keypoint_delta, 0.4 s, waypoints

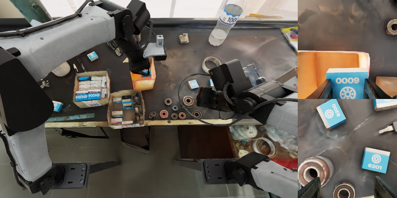R 233 463 208, 4 90 43, 98 5 -18, 62. L -3 428 321, 38 92 5, 15 -1 -99, 37. Camera 548, 2 91 41, 100 -2 0

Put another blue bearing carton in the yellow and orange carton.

R519510493534504505518496483 L505493498506497506511495497
